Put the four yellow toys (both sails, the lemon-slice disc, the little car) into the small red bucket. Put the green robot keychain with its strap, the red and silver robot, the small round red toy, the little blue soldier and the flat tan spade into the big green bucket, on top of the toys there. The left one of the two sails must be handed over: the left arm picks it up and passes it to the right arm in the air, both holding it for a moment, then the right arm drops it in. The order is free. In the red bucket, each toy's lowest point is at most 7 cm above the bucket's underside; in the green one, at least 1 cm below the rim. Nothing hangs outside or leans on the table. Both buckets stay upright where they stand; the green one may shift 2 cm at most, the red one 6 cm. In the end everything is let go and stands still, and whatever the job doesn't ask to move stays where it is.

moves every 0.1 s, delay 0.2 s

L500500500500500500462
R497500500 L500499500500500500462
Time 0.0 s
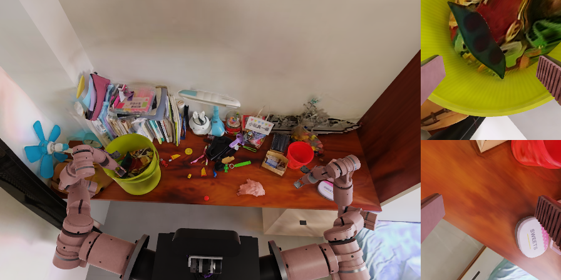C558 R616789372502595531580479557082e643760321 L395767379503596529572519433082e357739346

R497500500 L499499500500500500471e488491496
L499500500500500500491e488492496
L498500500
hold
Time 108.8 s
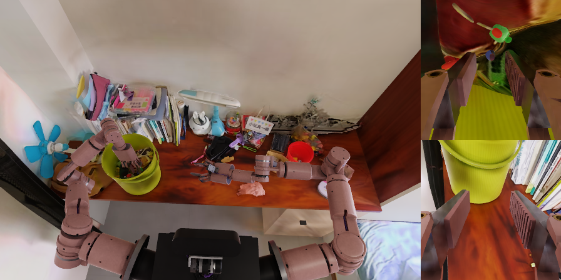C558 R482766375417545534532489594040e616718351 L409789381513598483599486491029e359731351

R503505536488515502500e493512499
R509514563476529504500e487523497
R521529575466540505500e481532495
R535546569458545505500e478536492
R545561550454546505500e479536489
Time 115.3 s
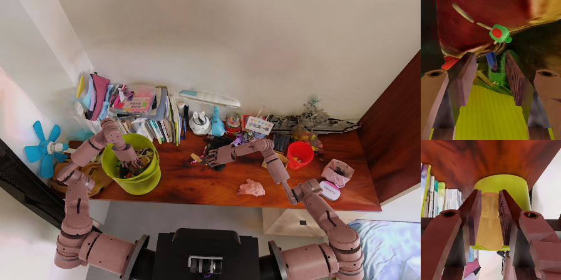C558 R488785394419559506489494401017e591753338 L409789381513598483599486491029e359731351

hold
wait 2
L510480511505501496500e502494503
L533435533518502488500e506481509
L547399543527503483500e509472512
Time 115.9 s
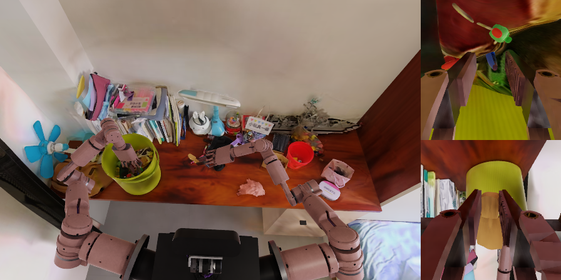C558 R486782392417556504489492401017e590754337 L410788382514598485598485491029e360730352

L536411531523503486500e508475510
L515459512511502493500e504489504
L503492502
hold
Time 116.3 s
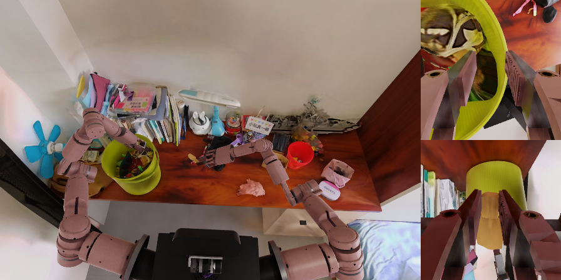C558 R486782392417556504489492401017e590754337 L424756395533594512593469481029e362721355

hold
hold
L515503502497498497500e507502503
L552511505491494489500e523511509
L589519505484489482500e541520513
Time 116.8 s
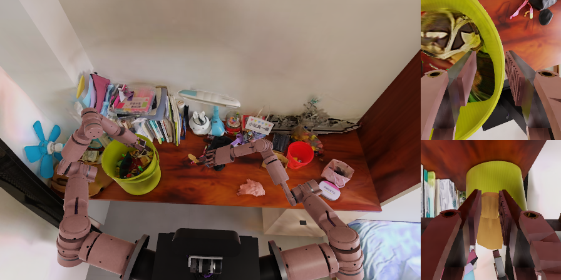C558 R486782392417556504489492401017e590754337 L426755395535593512593468481029e364722355

L607523501479487480500e550523513
L599520496480489483500e548519509
L565513494487493490500e533512504
L526505496495498496500e514505501
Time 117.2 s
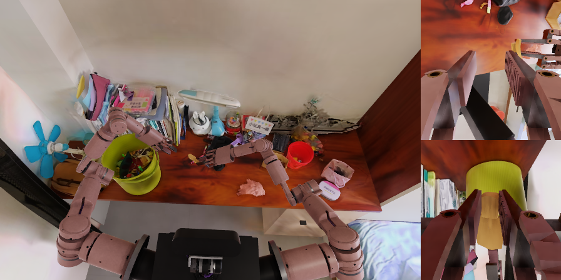C558 R486782392417556504489492401017e590754337 L462762395555583497583445507029e378728359

L505501499
hold
hold
hold
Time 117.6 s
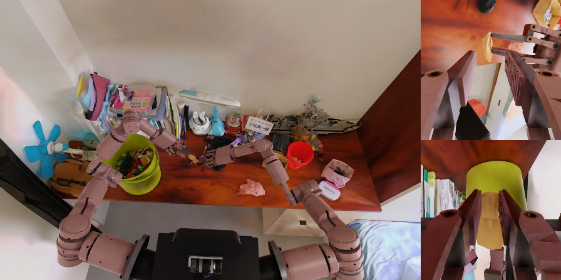C558 R486782392417556504489492401017e590754337 L474765393560579493579441514029e386732360

L504508501e503503500
L512521503e508510498
L513524502e509511498
L507513499e505506499
L502503499
hold
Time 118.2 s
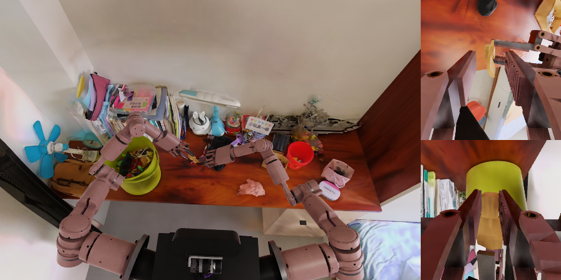C558 R486782392417556504489492401017e590754337 L477771394561579493579441514029e388734359

hold
hold
L500500500500500500470
L500500500500500500470
L500500500500500500481
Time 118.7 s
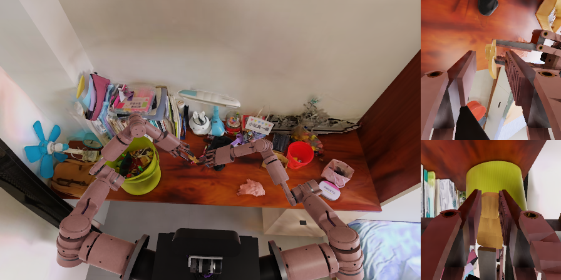C558 R486782392417556504489492401017e590754337 L478772394560579493579441515024e388735359

hold
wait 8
R500500500500500500518 L500500500500499500507
R500500500500500500518
R500500499499500500516
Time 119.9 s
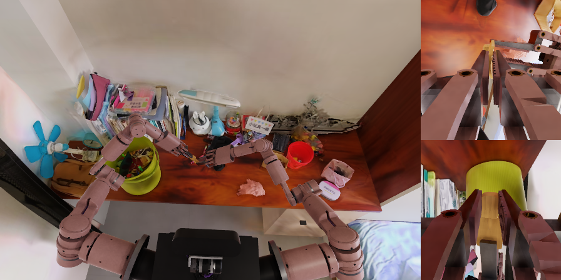C558 R486782392417556504489492401016e590754337 L478771394561579493579440514003e388735359

hold
hold
L500500500500500500507
L492497500499500501500e496496501
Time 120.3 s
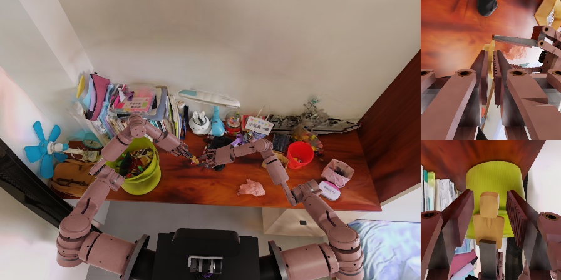C558 R486782392417556504489491401033e590754337 L478772394561579493579441515005e388735359

L473487499498498502500e483489501
L450475497498497504500e466480499
L431465492498496506500e453471496
L419459484498495508500e446465490
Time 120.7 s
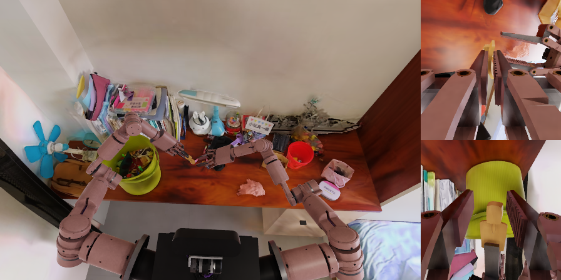C558 R486782392417556504489491401033e590754337 L470768393559581492580443518005e382732359

L415457477499495510500e445461483
L419460471500495510500e449461478
L429465469501496510500e456465476
L444474473501497509500e468472479
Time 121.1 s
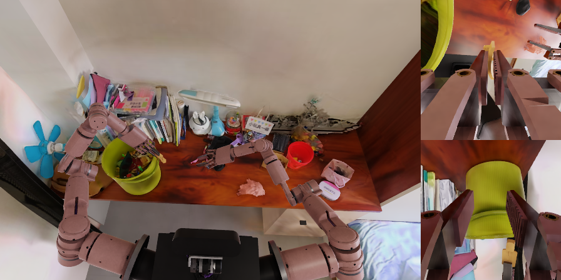C558 R486782392417556504489491401033e590754337 L437752386549587493586454524005e362718355

L467485483501498506500e481483486
L487494494e493493494
L497498499
hold
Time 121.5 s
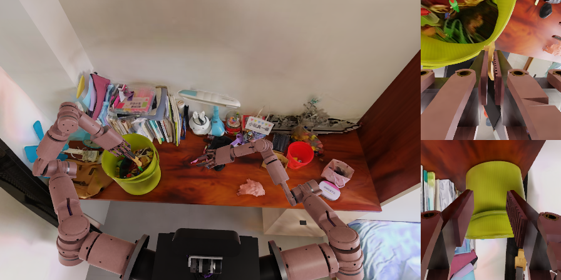C558 R486782392417556504489491401033e590754337 L417743378539592496589463527005e349708348

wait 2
L498509502498499502500e502502502
L492532506493498509500e509507508
L483558507488497517500e517512514
L475572503487497523500e522516517
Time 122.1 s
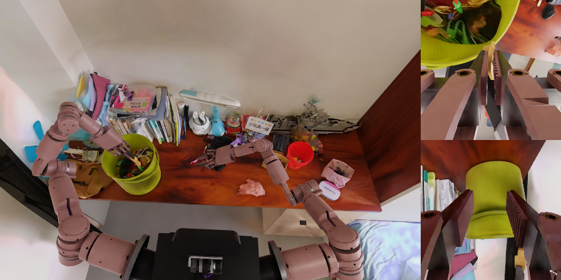C558 R486782392417556504489491401033e590754337 L415746379536593495590467529005e350708349

L469572498487499526500e524518516
L470559495490500523500e522516514
L480536496494501515500e514510508
L493514498497501506500e507504504
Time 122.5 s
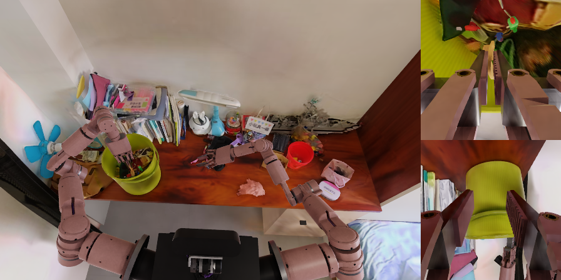C558 R486782392417556504489491401033e590754337 L406771381507598481594499535005e358713355

L499502500
hold
hold
hold
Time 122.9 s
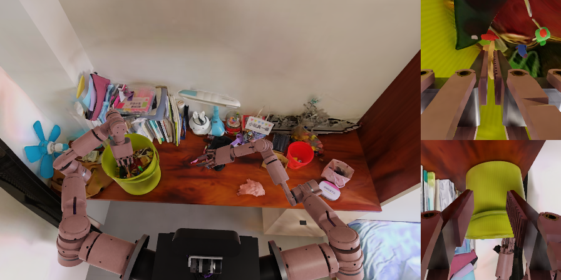C558 R486782392417556504489491401033e590754337 L400780379494597476593514534005e362716356

L500500500500500500529
L500500500500500500529
L500500500500500500521
hold
hold
